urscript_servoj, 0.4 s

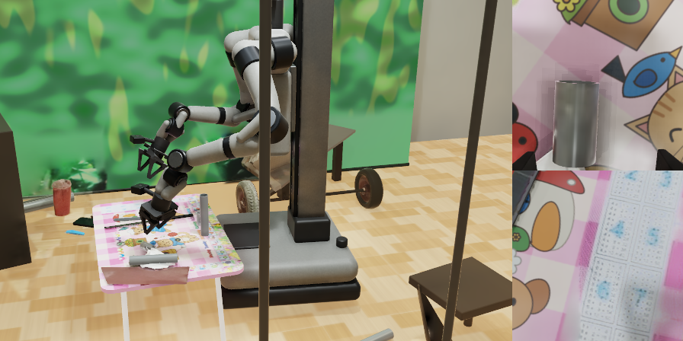R joints 14 19 -19 -125 4 67 -4, 475 -85 136, 52 23 -82, 41 -91 0, 89. L joints 3 57 -21 -110 16 43 -25, 440 263 77, 31 -25 -92, -67 -74 -2, 49. Torso joints 311. Base. Camera 333 1915 857, -12 -93 -34, -99 13 0
servoj([0.2521, 0.3393, -0.3354, -2.1846, 0.0658, 1.1726, -0.0655]) # right
rq_move(2) # right
servoj([0.0517, 0.9938, -0.3696, -1.9262, 0.2769, 0.7497, -0.4369]) # left
rq_move(117) # left
set_torso([0.311])
set_base([0.000, 0.000, 0.0000])

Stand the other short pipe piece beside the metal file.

servoj([-0.0453, 0.9171, -0.4358, -1.8189, 0.1887, 0.7999, -0.5236]) # left
rq_move(118) # left
set_base([0.000, 0.000, -0.0006])
